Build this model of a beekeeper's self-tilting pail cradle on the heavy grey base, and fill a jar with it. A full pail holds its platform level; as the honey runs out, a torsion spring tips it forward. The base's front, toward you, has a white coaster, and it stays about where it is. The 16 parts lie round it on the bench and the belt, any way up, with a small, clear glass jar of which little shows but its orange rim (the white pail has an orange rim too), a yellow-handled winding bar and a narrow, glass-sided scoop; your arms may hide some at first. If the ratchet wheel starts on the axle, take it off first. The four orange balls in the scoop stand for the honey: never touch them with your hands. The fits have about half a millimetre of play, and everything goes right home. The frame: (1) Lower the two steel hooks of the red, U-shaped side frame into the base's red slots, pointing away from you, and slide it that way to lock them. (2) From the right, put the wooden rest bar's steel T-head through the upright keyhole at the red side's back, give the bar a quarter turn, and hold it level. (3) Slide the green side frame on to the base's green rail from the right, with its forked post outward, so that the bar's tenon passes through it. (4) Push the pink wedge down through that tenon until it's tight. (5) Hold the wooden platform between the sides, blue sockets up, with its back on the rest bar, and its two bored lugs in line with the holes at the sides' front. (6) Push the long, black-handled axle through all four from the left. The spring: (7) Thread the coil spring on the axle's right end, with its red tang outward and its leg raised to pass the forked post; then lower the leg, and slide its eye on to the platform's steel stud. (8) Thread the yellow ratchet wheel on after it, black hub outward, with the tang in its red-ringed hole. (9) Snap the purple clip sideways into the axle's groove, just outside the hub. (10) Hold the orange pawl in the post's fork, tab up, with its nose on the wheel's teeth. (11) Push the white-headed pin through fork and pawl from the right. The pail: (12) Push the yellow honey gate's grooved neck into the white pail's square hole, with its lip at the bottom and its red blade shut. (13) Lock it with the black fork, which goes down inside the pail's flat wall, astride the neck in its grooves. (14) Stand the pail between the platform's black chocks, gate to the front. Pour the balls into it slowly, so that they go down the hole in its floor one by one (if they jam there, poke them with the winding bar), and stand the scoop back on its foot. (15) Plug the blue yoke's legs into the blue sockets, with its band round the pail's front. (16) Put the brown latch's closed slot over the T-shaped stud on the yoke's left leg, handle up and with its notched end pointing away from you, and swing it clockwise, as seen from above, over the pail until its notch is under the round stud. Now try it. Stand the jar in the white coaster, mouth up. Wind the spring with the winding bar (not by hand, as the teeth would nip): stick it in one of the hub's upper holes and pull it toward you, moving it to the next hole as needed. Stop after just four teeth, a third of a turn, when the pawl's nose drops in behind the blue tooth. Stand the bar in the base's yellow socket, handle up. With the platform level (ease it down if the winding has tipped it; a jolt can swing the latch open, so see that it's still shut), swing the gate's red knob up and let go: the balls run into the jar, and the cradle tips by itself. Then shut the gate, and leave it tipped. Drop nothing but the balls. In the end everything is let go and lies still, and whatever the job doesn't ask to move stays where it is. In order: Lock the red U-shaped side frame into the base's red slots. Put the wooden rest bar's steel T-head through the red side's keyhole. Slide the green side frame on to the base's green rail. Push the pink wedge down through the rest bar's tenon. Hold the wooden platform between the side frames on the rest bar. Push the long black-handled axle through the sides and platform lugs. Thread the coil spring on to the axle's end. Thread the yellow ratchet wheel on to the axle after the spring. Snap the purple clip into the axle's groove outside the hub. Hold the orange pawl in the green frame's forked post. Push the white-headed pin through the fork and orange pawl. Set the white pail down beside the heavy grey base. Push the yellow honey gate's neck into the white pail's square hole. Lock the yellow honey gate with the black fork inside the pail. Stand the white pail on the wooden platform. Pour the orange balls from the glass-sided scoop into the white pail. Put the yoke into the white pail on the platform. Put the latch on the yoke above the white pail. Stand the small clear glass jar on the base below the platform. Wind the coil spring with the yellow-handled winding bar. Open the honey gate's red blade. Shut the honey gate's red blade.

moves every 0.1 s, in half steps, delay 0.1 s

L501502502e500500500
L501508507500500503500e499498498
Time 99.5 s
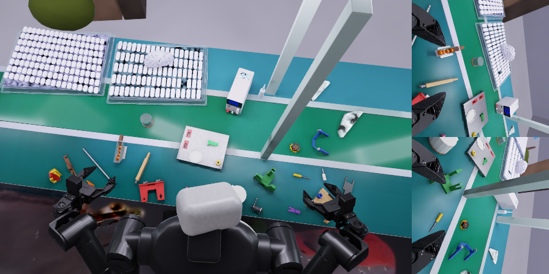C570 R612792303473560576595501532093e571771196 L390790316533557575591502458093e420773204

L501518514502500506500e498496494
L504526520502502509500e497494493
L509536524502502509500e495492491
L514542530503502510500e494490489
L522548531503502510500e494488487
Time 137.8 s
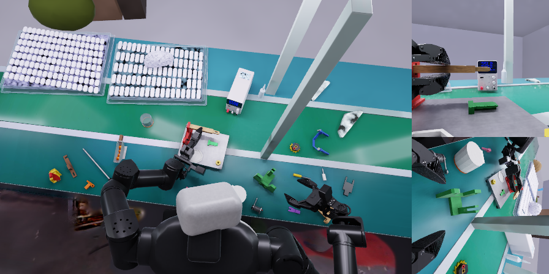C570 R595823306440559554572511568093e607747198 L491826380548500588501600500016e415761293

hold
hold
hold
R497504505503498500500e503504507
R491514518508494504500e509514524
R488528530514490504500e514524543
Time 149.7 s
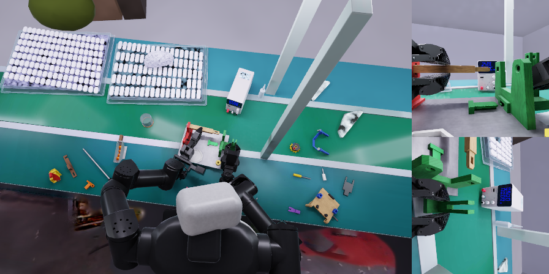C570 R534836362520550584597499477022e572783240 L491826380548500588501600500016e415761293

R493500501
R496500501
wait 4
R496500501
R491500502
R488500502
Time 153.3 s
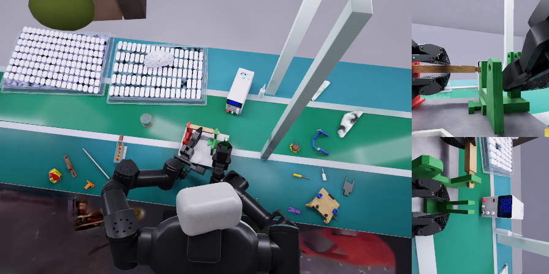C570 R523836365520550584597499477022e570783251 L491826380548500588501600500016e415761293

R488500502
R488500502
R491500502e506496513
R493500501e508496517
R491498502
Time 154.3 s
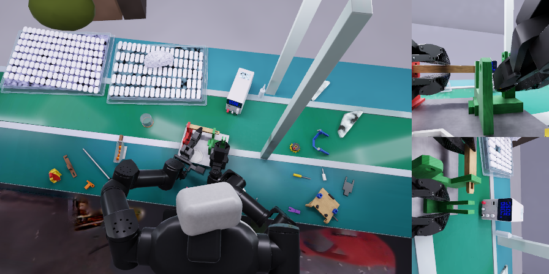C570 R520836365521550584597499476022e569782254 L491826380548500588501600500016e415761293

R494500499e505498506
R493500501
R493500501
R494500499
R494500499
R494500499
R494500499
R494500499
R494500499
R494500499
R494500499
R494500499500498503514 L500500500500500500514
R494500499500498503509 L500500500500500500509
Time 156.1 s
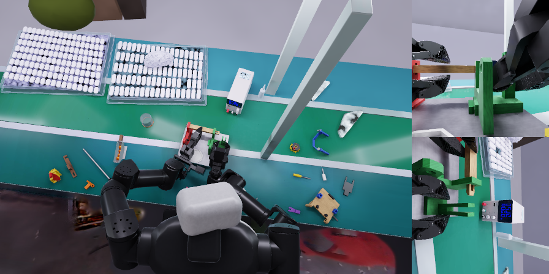C570 R519836365519551584597500478030e570782254 L491826380548500588501600500024e414761293

R501488494 L494500489
R498478488 L489500480
R499474486 L487500474
R499476486 L490500475
R499478486 L491500476
R499480486 L492500478
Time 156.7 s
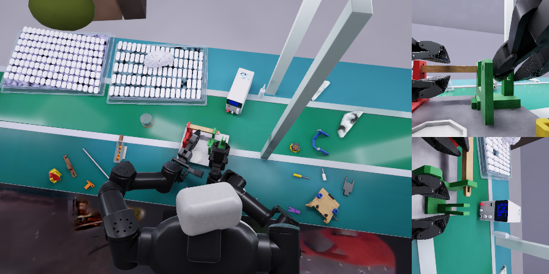C570 R519831363519551584597500478030e572782253 L488826376548500588501600500024e411760292

R500484487 L492498481
R500486490 L492498483
R500486490 L492500483
R500488490 L495500484
R500490490502502499500 L496500485
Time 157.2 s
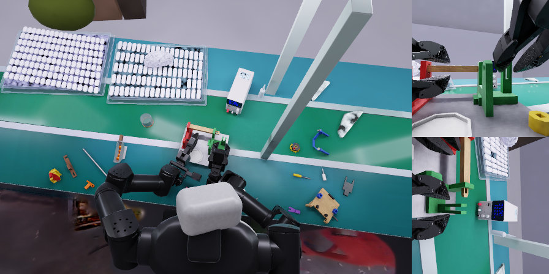C570 R518826360519551584597500478030e573782252 L486827371548500588500600499024e408760290

R501492492 L496498488
R499492493 L496498488
R498490494 L497498490
R501494494 L497500490
R501494494 L498498491
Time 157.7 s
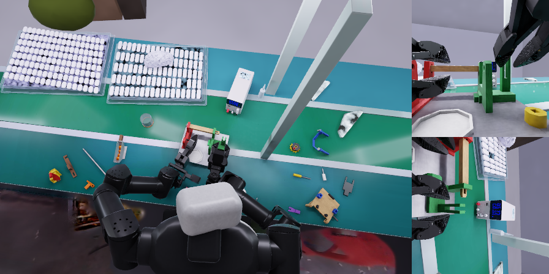C570 R518823359520550584597500477030e574782252 L485827369548500588501600499024e407760289

R502496493 L498498491
R501496494 L498498491
R502496493 L497500493
R501494494 L497500493
R501496494 L498498491
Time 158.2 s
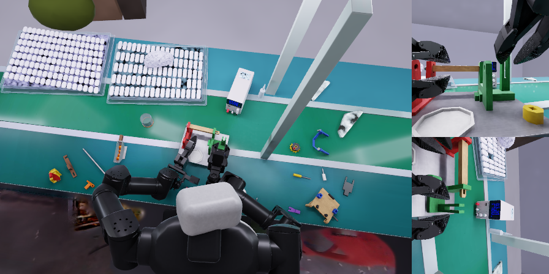C570 R518822358520550584597500477030e574782252 L484827368548500588501600499024e406760289

R501496494 L498498491
R502496493 L498498491
R501494494 L498498491
R501496494e491504486 L498498491
R502498496e490506485 L498498494
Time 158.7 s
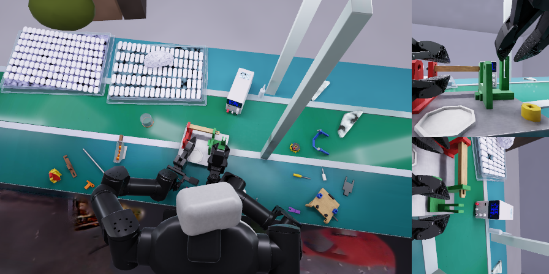C570 R518820357520550584597500477030e575782251 L483826366548500588501600499024e405760288

L500500497
hold
hold
L502498499
L502498499
L502498499
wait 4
Le497498500
L502498499493502498500e487494497
L502496496486506496500e474486493
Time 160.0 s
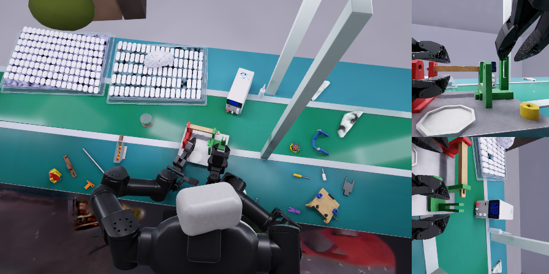C570 R518820356520550584597500477030e574782249 L483827365548501587501600498024e404759288

L502488496482508494500e461478490
L503480495479510494500e453472487
L510468487478516495500e445464480
L514456476478520495500e439458475
L515444467479524496500e438452471
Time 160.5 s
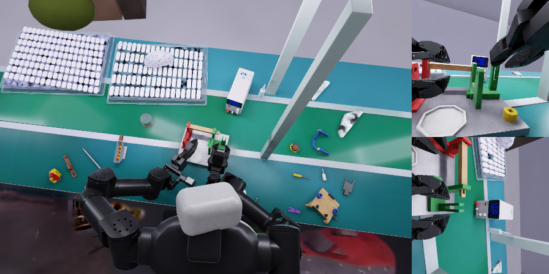C570 R518820356520550584597500477030e574782249 L486823360560517578503597477024e392752283

L519434454480528501500e437448466
L519424444484532505500e437444461
L517420432489534509500e442442457
L511422424494534515500e446440456
L505430417497534518500e452442454
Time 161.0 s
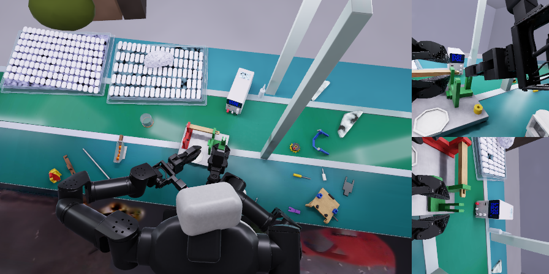C570 R518820356520550584597500477030e574782249 L491809345577531556489593465024e379740275

L498438414499534521500e459444453
L490450421502532524500e466448455
L487460430503526523500e474454462
L485470443505522519500e481462467
L488480456504516515500e487472474
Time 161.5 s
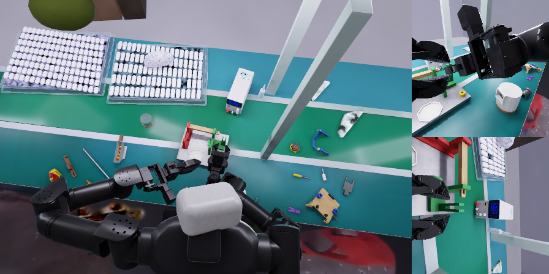C570 R518820356520550584597500477030e574782249 L490798324581548533461587471024e370728265

L490488478503508510500e492484483
L498492491e497494493
L500496500
hold
hold
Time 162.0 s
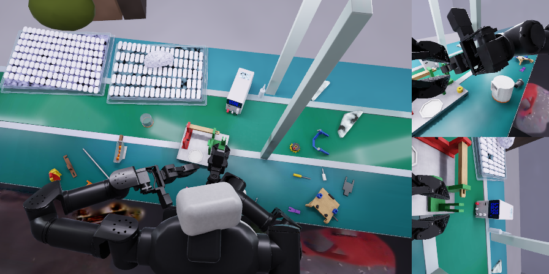C570 R518820356520550584597500477030e574782249 L488796319580552530454585475024e368725262

hold
L496510501497500503500e501502502
L487538506489498509500e506510511
L473574511477496516500e510520522
L462604513466496522500e516530533
L453620512460496527500e524540540
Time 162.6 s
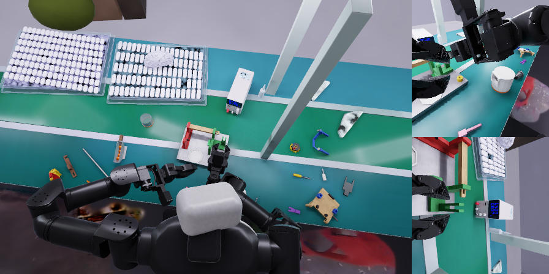C570 R518820356520550584597500477030e574782249 L484806320575562523447577464024e370728265

L450622505454496529500e531546545
L452616495447498527500e537550549
L457602488445500524500e543552550
L465584485447500520500e549552548
L475562479449500516500e551550544
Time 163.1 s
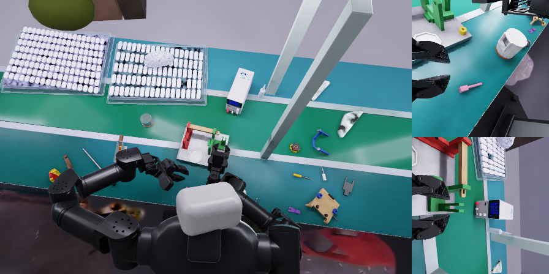C570 R518820356520550584597500477030e574782249 L472835316557582489433538436024e378739276

L484542477450502512500e553548540
L494524479455504508500e552544535
L500512484463504505500e550538529
L503504487470504501500e542530523
L504500492479502499500e533522515
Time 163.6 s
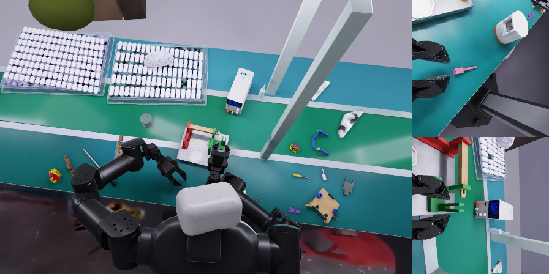C570 R518820356520550584597500477030e574782249 L469842309549574453428503431024e390749284

L503500497487500500500e520514509
Le509506505
hold
hold
hold
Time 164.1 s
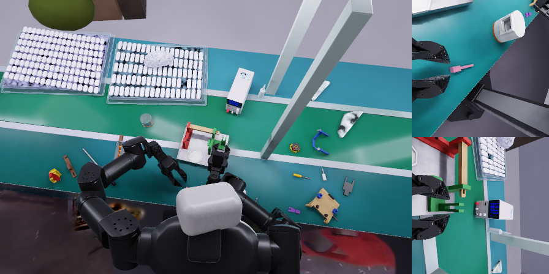C570 R518820356520550584597500477030e574782249 L469842309548571449428499431024e393751285

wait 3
L505506493506490508500
L508510488511478517500
L508508475511476520500
L509508472512476521500
L511514476506488513500
L515516477
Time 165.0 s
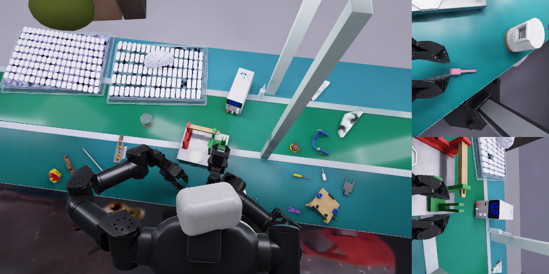C570 R518820356520550584597500477030e574782249 L472845306545582465443496418024e386748281

L513524487
L508520491
L505516491
L505514493
L502510496500498500476
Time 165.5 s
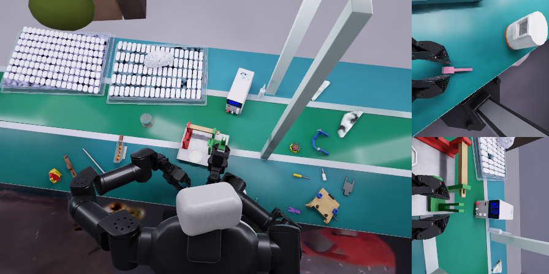C570 R518820356520550584597500477030e574782249 L474849304545582464442496418024e387750280

L499506498500498500476
L497504500500500500483
L496504501500500500487
L496504501501500502487
L497502500501500502487
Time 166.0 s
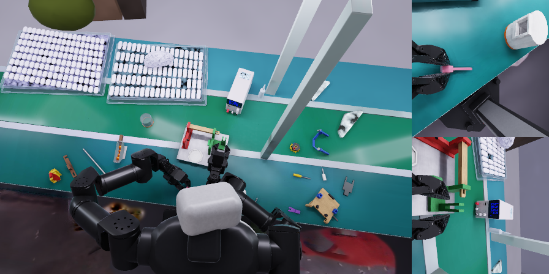C570 R518820356520550584597500477030e574782249 L475849303546582464442496418014e388750280

L497490500
L496480501
L497470503
L498468504
L500468503
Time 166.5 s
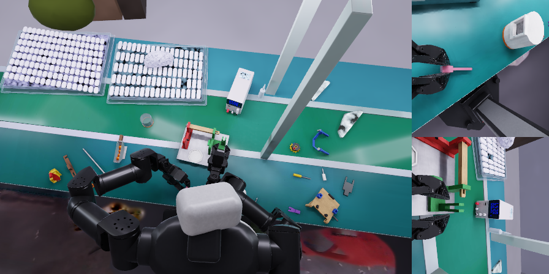C570 R518820356520550584597500477030e574782249 L474845303545582464442496418014e386748280

L500468503
L498470504
L498482504
L497494503
hold
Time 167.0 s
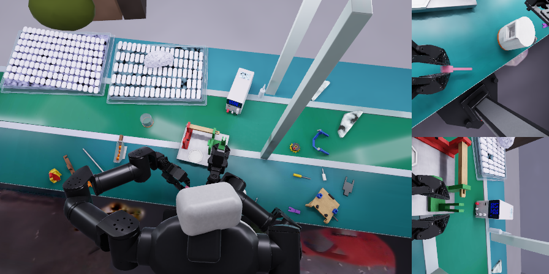C570 R518820356520550584597500477030e574782249 L474840303545582465442496418014e384746280

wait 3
L503496503503504500490e501498502
L506484508513518497490e502496506
L512472511527538496490e502490512
L513462513537554495490e503486516
L507460512543564499490e502482519
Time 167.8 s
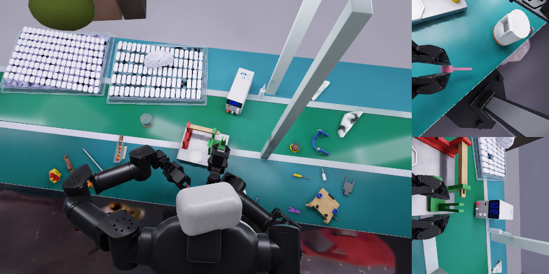C570 R518820356520550584597500477030e574782249 L475836305540586468428508431014e384744281

L500462513545568502490e504482520
L494466515543566506490e502482519
L488472517540560509490e504482517
L488480517532546508490e503486513
L490488510518528506490e502490509
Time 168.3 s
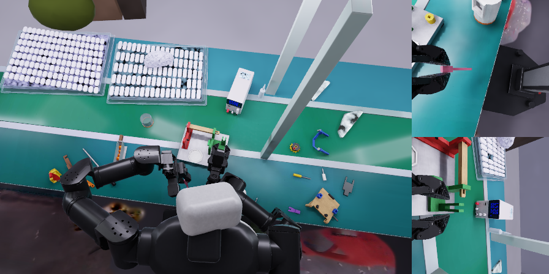C570 R518820356520550584597500477030e574782249 L473828310521597488403520489014e385740285

L495496504508512504490e501496504
hold
hold
hold
hold
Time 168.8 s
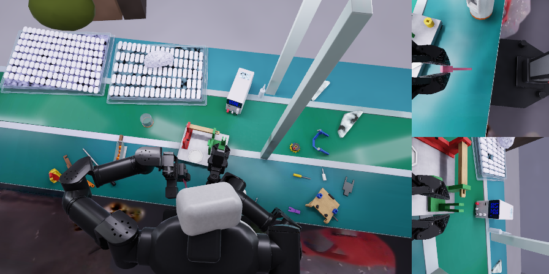C570 R518820356520550584597500477030e574782249 L472827311519598490402518495014e385738287

L505494506506506501490e502496506
L516474523521524501490e507486518
L530448543540548501490e514474533
L539426561556568506490e520458543
L540408575568578512490e525446550
L539398579573578518490e525436550
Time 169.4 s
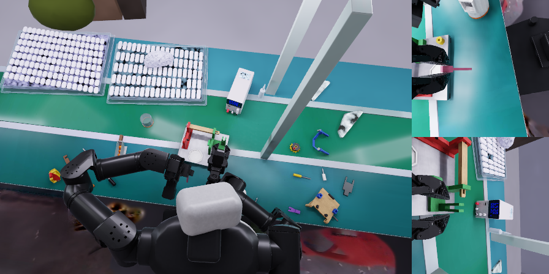C570 R518820356520550584597500477030e574782249 L477816321516597516407509537014e388733292

L532394577573574521490e524432542
L526398567567564523490e520434535
L519414552553548521490e517444525
L512446531533530515490e513464516
L506478513512512506490e505484506
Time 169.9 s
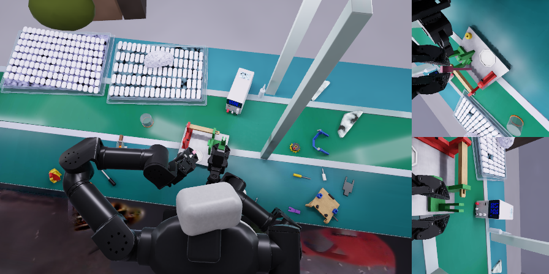C570 R518820356520550584597500477030e574782249 L484792339521578559443460572014e393719301

hold
hold
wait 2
R497486503e498500504
R494462505e497498513
R493450508e499498514
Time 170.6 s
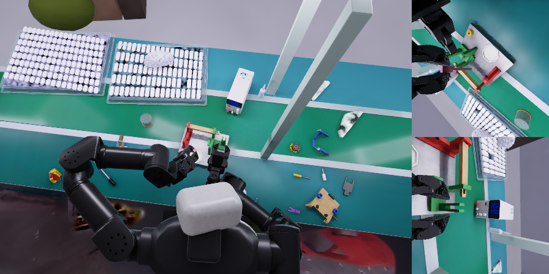C570 R518819356521551584597499477030e573782250 L484791340521578559444460572014e393717302

R496466508e499498508
R500490503
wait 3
R501496502e503500500
R507492505504494499500e512498496
R513484510507488497500e527494489
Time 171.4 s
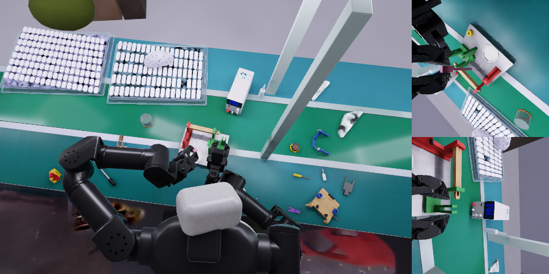C570 R517813358518549585598500479030e575781250 L484791339521578559444460573014e393717302

R523478510509484495500e542490482
R525468508512478496500e552484478
R528460506513474494500e564478474
R526454500514468489500e569472470
R518448491514464486500e573466469
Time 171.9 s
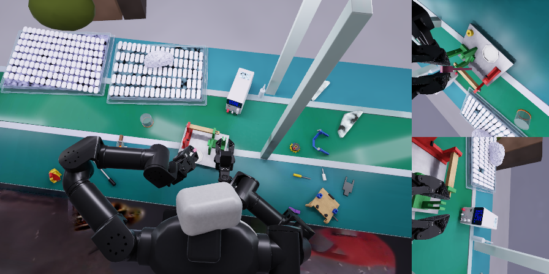C570 R521806359503541591600497498030e586778246 L484791339521578559444460573014e393717302

R512446480513460484500e577458468
R502444468511454481500e579448470
R494446454511452478500e579442470
R485452440507450477500e574436474
R477464424501448473500e570430479
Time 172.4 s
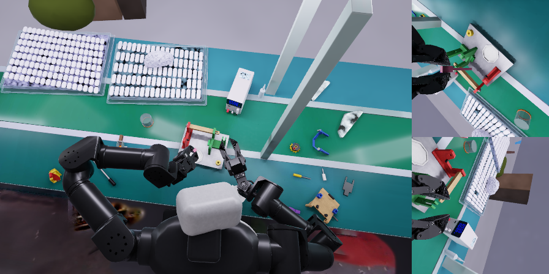C570 R519792349468534588589478541030e606764239 L484791339521578559444460573014e393717302

R475468415501448473500e564426484
R475478405500448472500e558426486
R479488401497450471500e551428493
R479494401494454474500e542432497
R486500406494460474500e534438504
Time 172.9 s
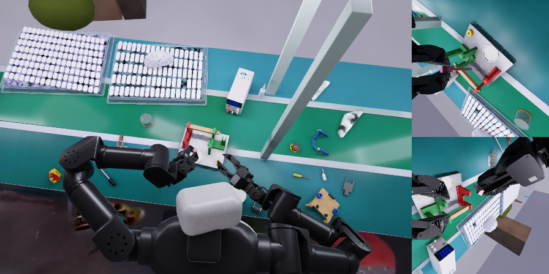C570 R513787328443546568558463573030e619749236 L484791339521578559444460573014e393717302

R490500415494464477500e527446504
R493502428495472481500e519454505
R498502447496480485500e514466504
R499502467497486493500e510478502
R501500489e504490499
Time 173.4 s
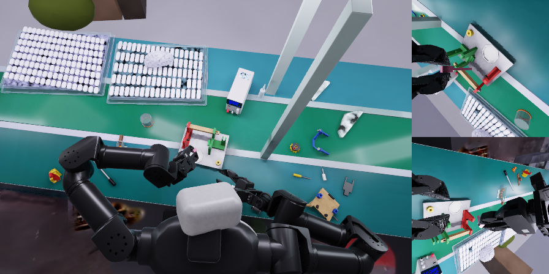C570 R511788309436559549529460587030e625738237 L484791339521578559444460573014e393717302

hold
hold
hold
hold
R501500504e498504501
R499500514e494512502
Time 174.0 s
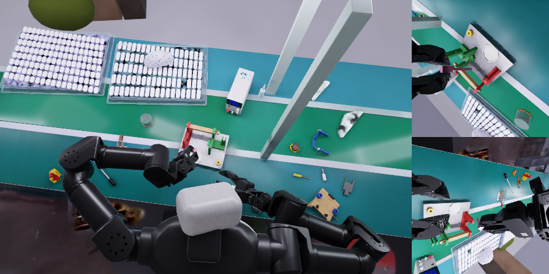C570 R511788309436559548529460587030e625737236 L484791339521578559444460573014e393717302

R494498531503498503500e491524505
R488496543503494507500e488530507
R487496554502490509500e483538511
R483494562503488507500e476548522
R481490569506486508500e471552531
